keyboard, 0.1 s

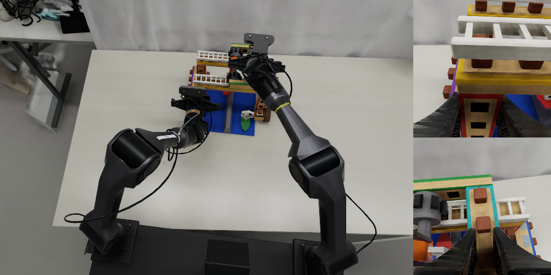R 167 728 571, 14 71 69, 99 -4 -16, 15. L -13 840 531, 8 40 91, 100 1 -9, 31. Camera 950, 2 92 39, 100 -2 0

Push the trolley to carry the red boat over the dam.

R> a3 w1 x1 L> x31
